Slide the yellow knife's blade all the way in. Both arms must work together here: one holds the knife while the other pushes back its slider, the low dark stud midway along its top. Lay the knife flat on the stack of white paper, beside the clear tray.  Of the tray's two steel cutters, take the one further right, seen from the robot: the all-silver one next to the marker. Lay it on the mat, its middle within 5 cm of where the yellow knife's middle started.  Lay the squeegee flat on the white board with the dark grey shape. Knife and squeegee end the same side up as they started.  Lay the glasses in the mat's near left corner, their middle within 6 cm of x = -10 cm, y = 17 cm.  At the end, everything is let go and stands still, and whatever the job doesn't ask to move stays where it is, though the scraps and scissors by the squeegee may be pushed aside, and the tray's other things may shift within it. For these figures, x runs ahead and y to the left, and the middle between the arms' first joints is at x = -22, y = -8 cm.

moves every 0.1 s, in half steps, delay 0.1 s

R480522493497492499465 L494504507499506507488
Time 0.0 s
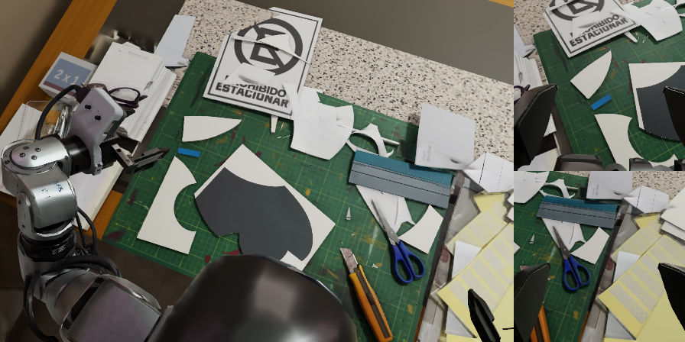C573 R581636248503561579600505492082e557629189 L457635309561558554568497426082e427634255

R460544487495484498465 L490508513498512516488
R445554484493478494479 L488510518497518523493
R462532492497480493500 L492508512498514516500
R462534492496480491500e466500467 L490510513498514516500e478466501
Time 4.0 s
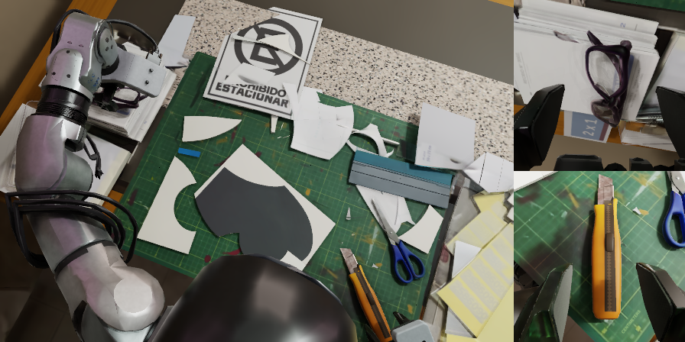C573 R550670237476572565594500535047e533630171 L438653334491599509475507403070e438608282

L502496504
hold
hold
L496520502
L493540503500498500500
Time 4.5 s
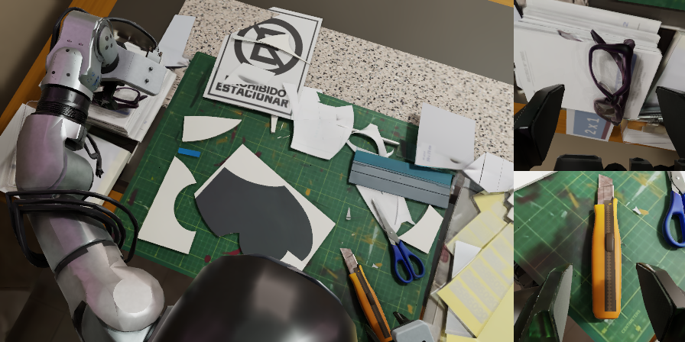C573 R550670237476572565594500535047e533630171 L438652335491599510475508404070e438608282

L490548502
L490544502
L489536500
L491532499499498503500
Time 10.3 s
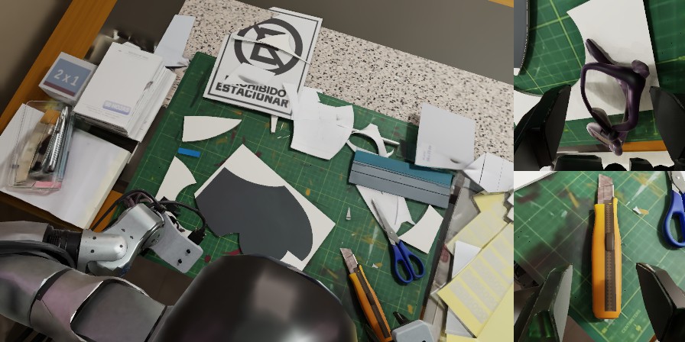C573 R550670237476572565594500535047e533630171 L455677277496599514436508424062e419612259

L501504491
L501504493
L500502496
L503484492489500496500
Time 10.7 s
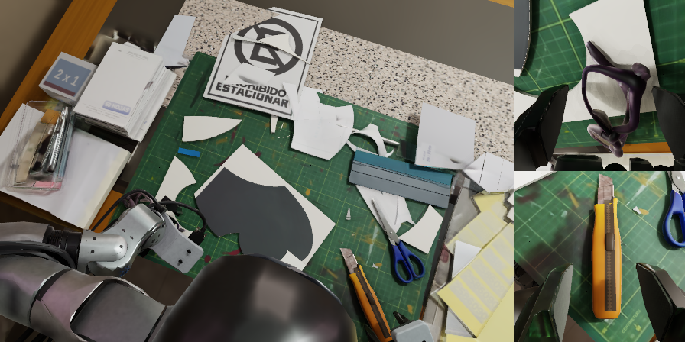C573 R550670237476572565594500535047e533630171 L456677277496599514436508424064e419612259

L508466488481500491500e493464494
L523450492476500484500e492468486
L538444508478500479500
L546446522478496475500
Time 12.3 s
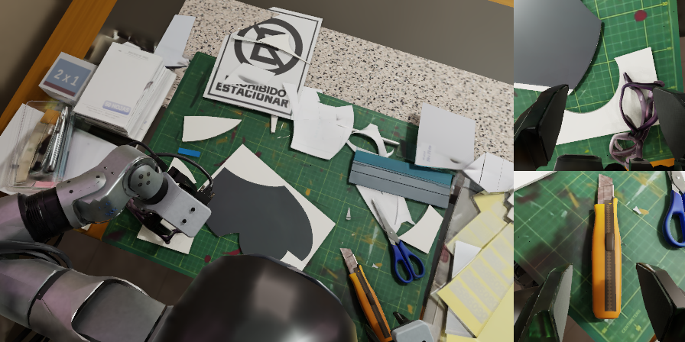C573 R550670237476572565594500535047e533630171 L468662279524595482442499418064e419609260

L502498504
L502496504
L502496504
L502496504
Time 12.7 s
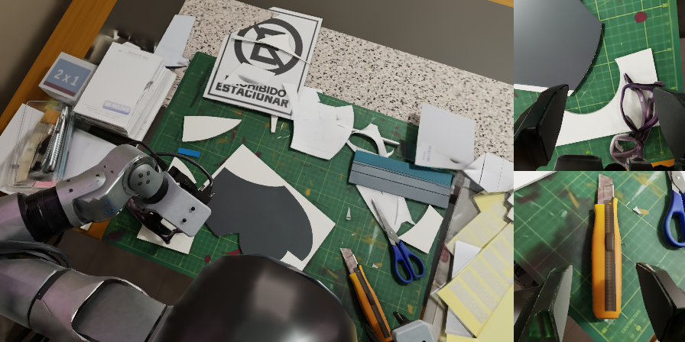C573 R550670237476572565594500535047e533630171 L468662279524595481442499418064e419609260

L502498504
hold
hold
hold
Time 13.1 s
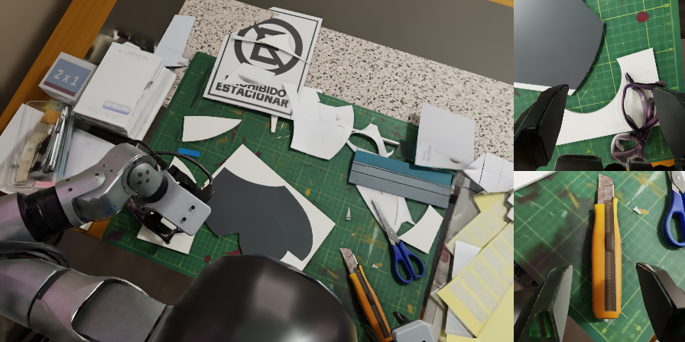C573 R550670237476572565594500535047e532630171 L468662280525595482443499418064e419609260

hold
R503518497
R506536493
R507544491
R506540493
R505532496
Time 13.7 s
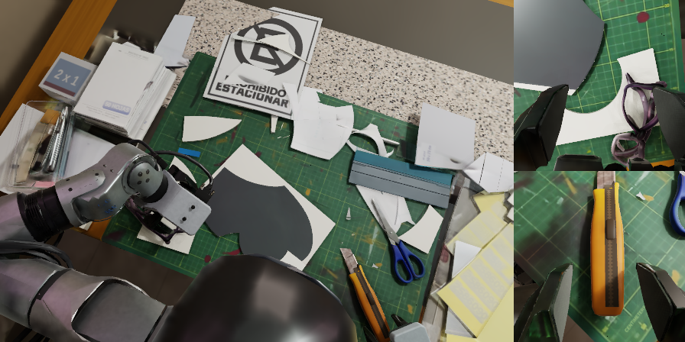C573 R551675236476572565594500534047e532630171 L468662280525595482443499418064e419609260

R503526497
R502518499
R503512501
R501506502502500499460
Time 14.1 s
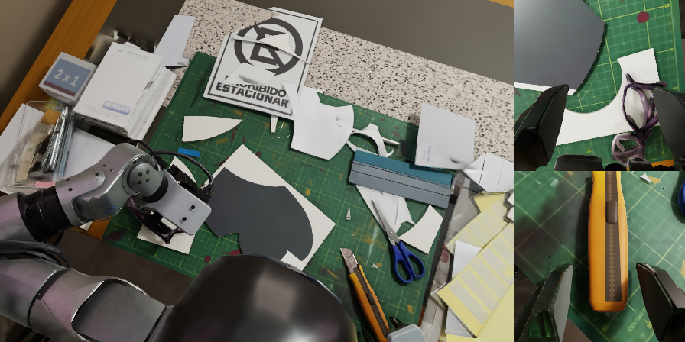C573 R551680235476573564594500535047e532631172 L468662280525595482443499418064e419609260

R501502502502500499460
R499500503502500499468
R499500503500500500473
R499500503500500500473
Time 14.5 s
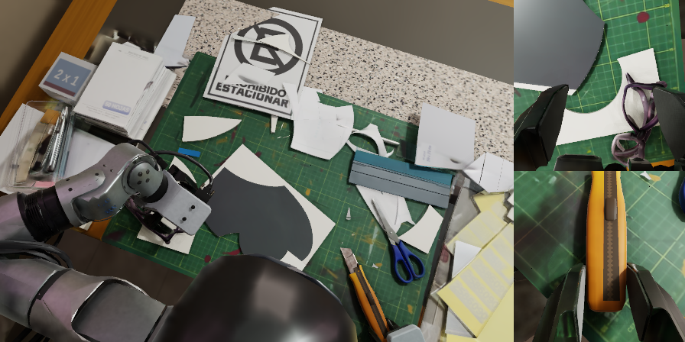C573 R551680235476572565594500535028e532631172 L468662280525595482443499418064e419609260

R501500502500500500473
R498484505
R498470510
R496456515
R497454514
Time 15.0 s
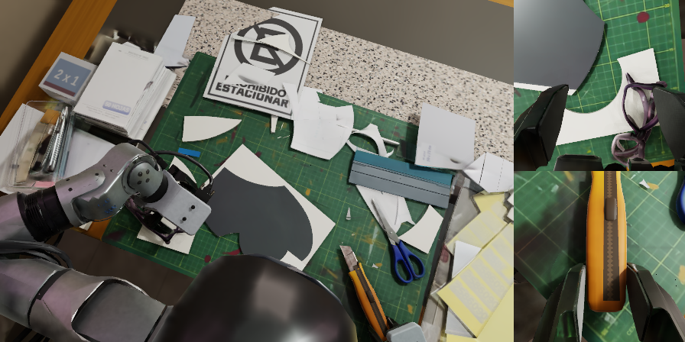C573 R551677236476572565594500535028e532631172 L468662280525595482443499418064e419609260

R497468508
R499484503
R502494499
hold
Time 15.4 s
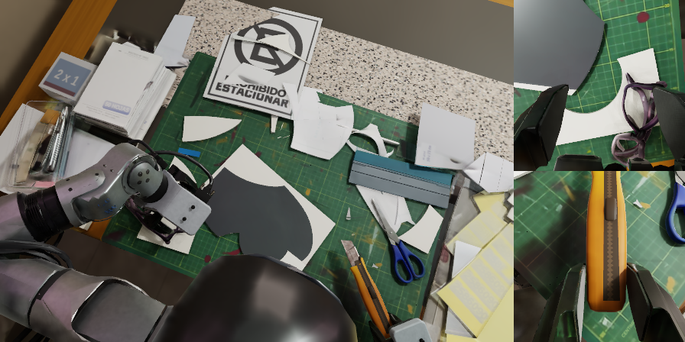C573 R550673238476572565594500534028e533631172 L468662280525595482443499418064e419609260

hold
R491494515502490499490 L529490501497496493460
R478490529502482499490 L558480503492492486460
R469490539501474502490 L575476498486488482460
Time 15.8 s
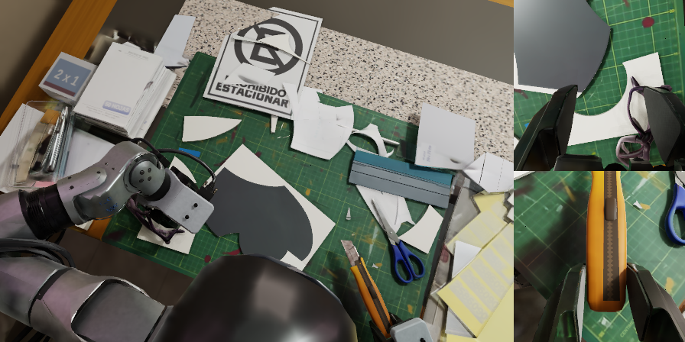C573 R550672239475572564593499537028e534631172 L471660281529594483443502418040e420609262

R474494526499480503490 L548492486482490488469
R474496526498480501490 L545498483480488489482
R470494530498478501490 L556490489482488488500
R467490540500474500490 L573480497484488483500
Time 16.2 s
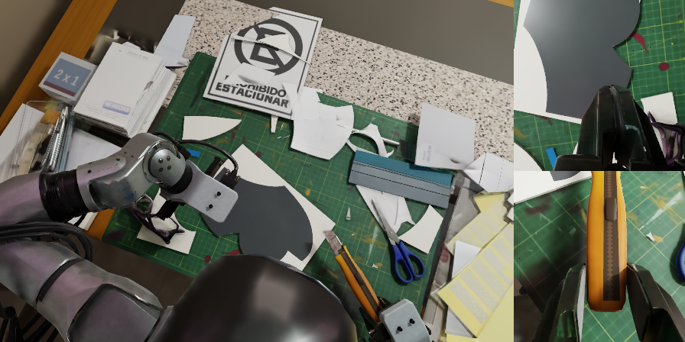C573 R545671245466572561587500549028e539633176 L483656282541589479448503414000e425610269

R474494526499482503490 L546492491483490492500
R474494526499482503490 L544496492483490492500
R470494532500478500490 L558490499486490488500
R465490541500472500490 L572482502486488482500
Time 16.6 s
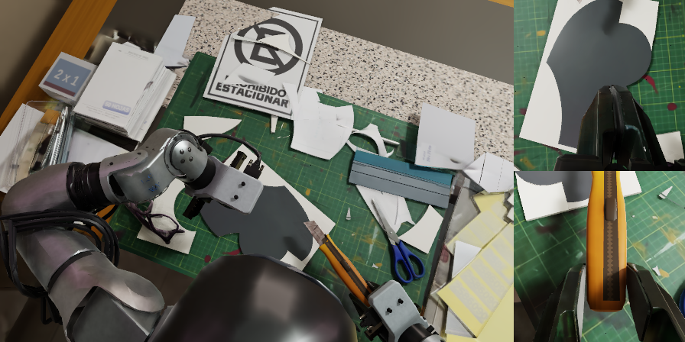C573 R541669251458571557580500560028e544635182 L495653281550583474453501412000e431618274

R458490549498466501490 L570502496485490480500
R454490555498462501490 L570520490483492477500
R468498533496474502490 L546518496491496484500
R471500528496478502490 L519508505499498492500
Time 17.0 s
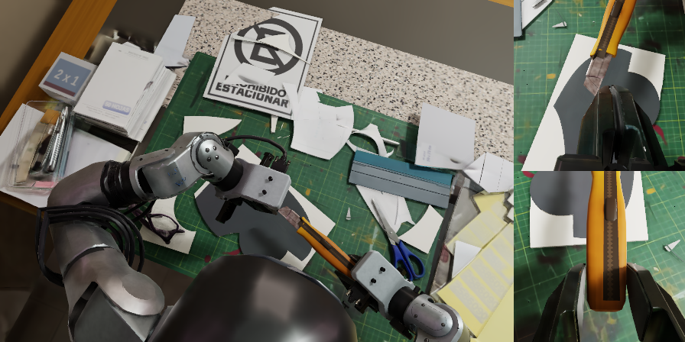C573 R534666260447570548566499575028e551637194 L508653279562572468457497410000e438625277

R472498532498478501490 L503502507
R472492540500474500490 L502498506
R482498523498484501490e521490539 L502498506
R485498520500486500490e520488531 L502498506
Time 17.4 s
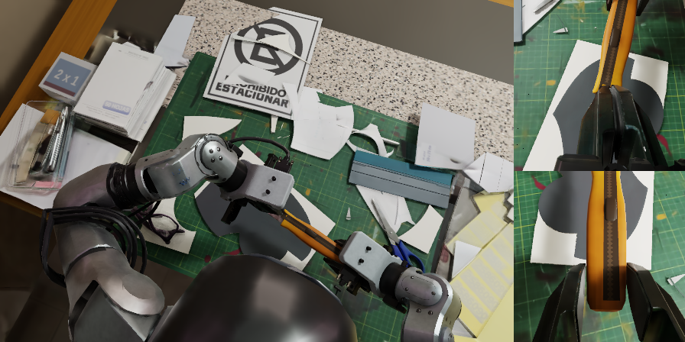C573 R529665266441570540556500583028e554638202 L509654280563570468458497409000e439627277

R483494520500486500490 L502498504
R482492525503486501490
R487494521502488499490
R487494516503490501490
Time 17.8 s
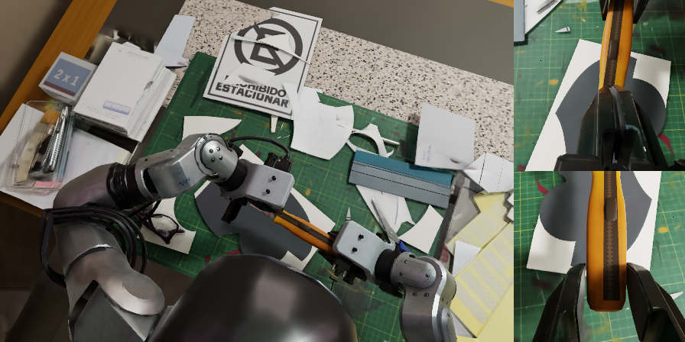C573 R527665269438570535550501587028e557636207 L509654280563571469458498409000e439627277

R490492517502492499490
R492492517502492499490
R492492517502492499490e512486523
R494494516502492499490e513486520
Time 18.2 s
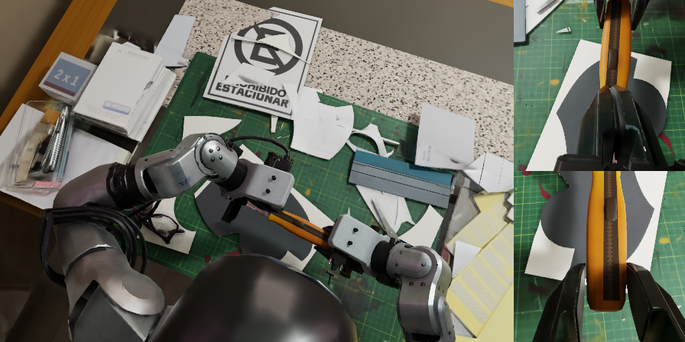C573 R525664271436570532545501589028e557636211 L509654280564571469458498409000e439627277

R495494513503494501490
R496494511
R500492511
R500492511
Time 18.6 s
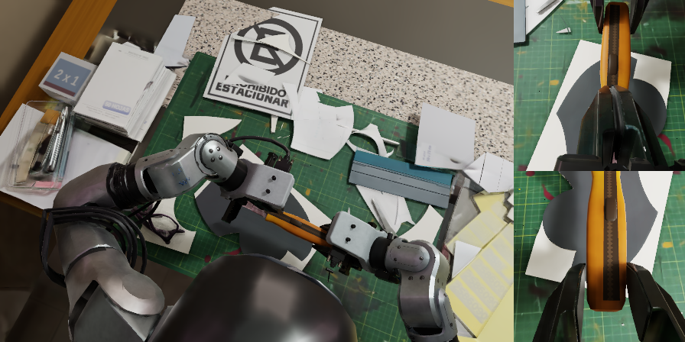C573 R524665271435570529543502590028e558635212 L509654280564571469458498409000e439627277

R500492511
R500492511
R499494507
R500496504
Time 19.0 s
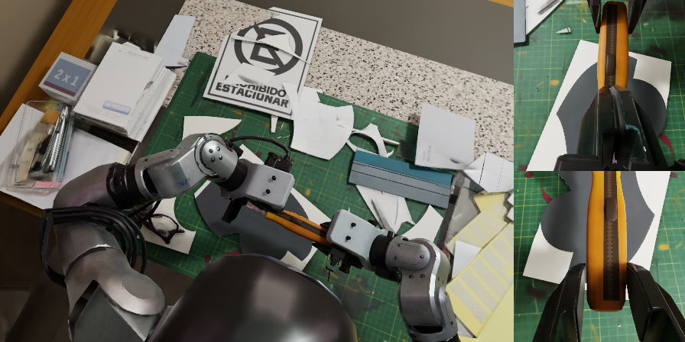C573 R524664272435570530543501590028e558635213 L509654280564571469458498409000e439627277

hold
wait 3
L502504499
L502508499
L501512497
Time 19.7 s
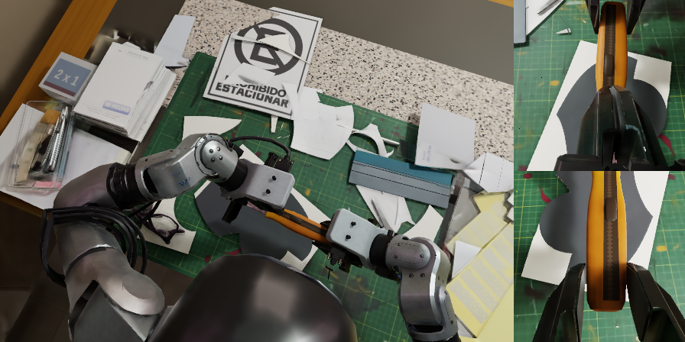C573 R524664272435570530543501590028e558634213 L509654280564570469458499409000e439627277

L501516497
L499516498
L499516498
L498516496
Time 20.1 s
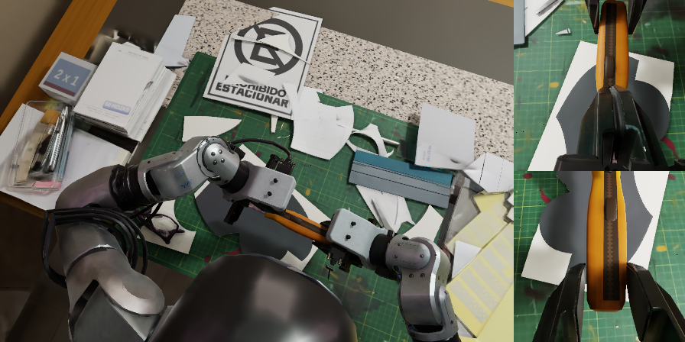C573 R524664272435570530543501590028e558634213 L510656280564570469457499409000e440628276

L498518496
L498516496
L499516498
L501516497
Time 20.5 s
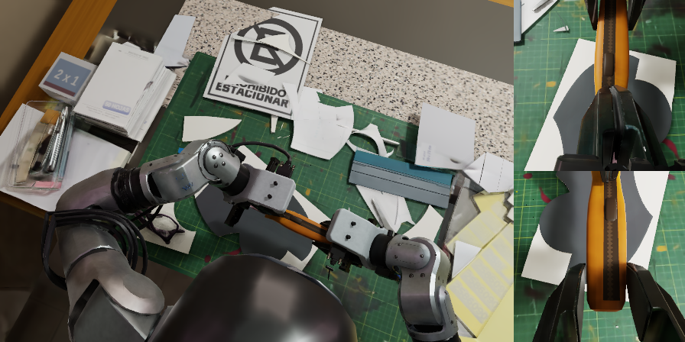C573 R524664272435570530543501590028e558634213 L510657279564570469458499409000e439629276

L498516496
L498518496
L498518496
L498518496
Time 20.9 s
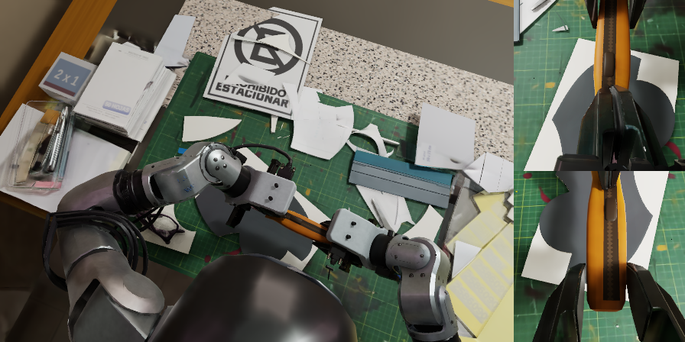C573 R524664272435570530543501590028e558634213 L510659279564570469457500410000e440630275

L500500500500500500500
L500500500
hold
hold
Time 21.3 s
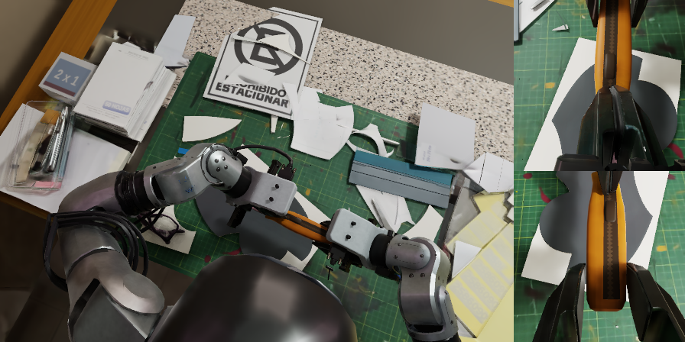C573 R524664272435570530543501590028e558634213 L511660279565570470458500409000e440630275

L500502496
L503504492
L504506489
L504508489
L513506486
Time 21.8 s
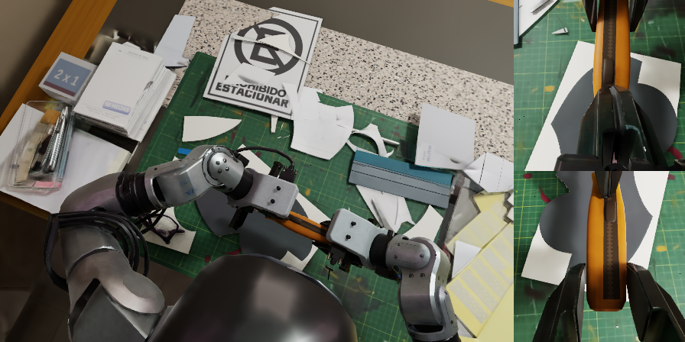C573 R524664272435570530543501590028e558634213 L512660278565570470457501410000e441631275

L524506481
L532504478
R496498500 L533504475
R496498500 L531506476
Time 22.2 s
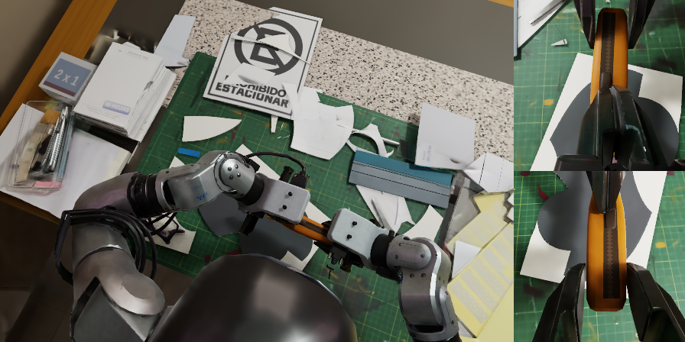C573 R525664272436570530543501590028e559634213 L517659276566569470457501410000e445632276

L527508482
L518508486
L511510489
L504512494
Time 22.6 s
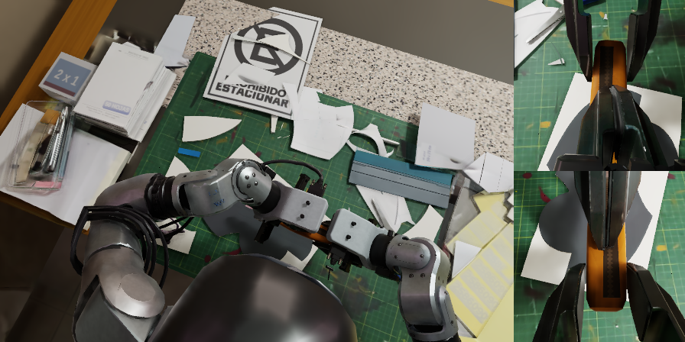C573 R524664272435570530543501590028e558634213 L522659273566569470457501410000e450634278

L502510495
L486504504
L473498509
L469494513
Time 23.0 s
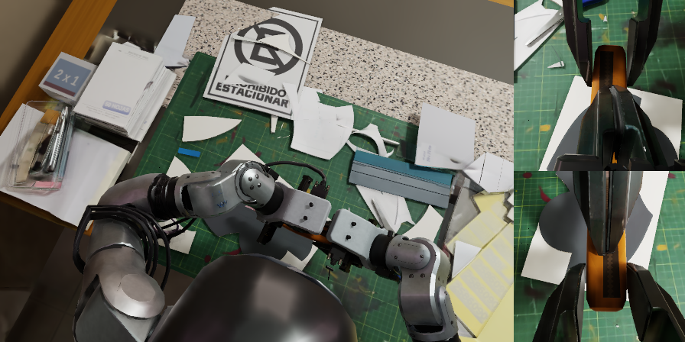C573 R524664272435570530543500590028e558634213 L522658273565570470457502410000e451634278

L473494507497500503540
L479494502498502501540
L483496501497502499536
L489496500497502499516
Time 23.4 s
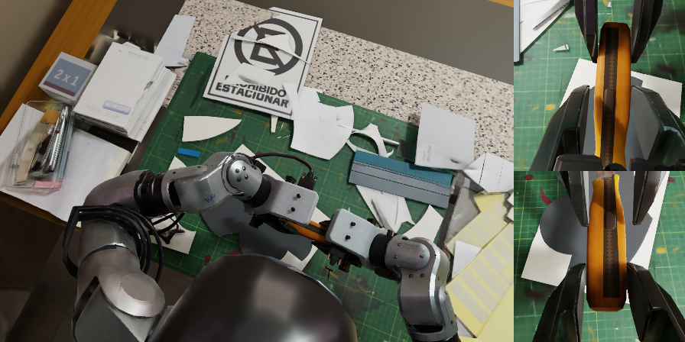C573 R524663273435569530542500591028e558635213 L517658276564571471458501409037e447632278

L491498499497502499505
L487500501
L486502502
L486500502
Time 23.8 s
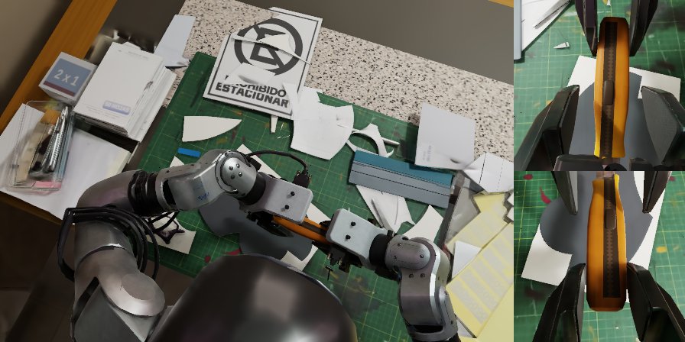C573 R524663272435569530542500591028e558635213 L516657277565570471458502409047e445632277

L489500500
L493502499
L497502497
L497502497
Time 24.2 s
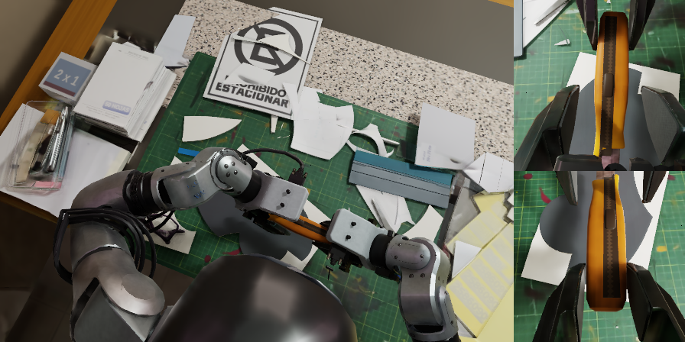C573 R524664272435570530543500590028e558634213 L515657277565570471458502409047e443631277

L497502497
L497502497
L497502497
hold
hold
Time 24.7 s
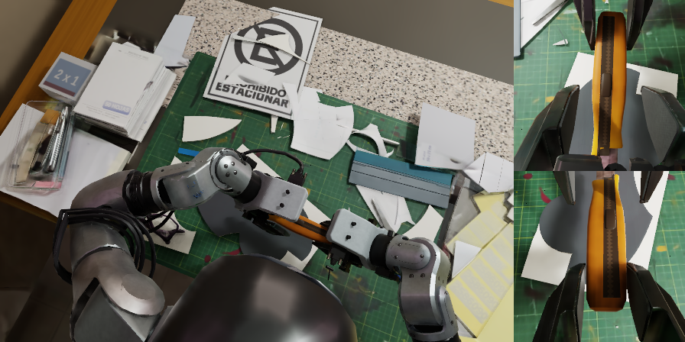C573 R524664272435570530543500590028e558634213 L514657277565570470457501410047e443631277

hold
hold
L495504504500500500460
L492506506500500500460
L491506508500500500467
